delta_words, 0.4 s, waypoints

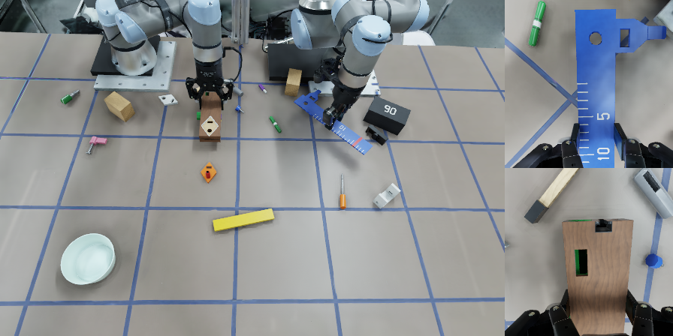R -93 753 664, 1 98 -18, 100 0 1, 63. L 278 723 593, 0 100 0, 72 0 70, 44. Camera 803, 4 86 51, 100 -5 0

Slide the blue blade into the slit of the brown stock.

R right 0 close 40 L up 13 tipaway 0 close 40
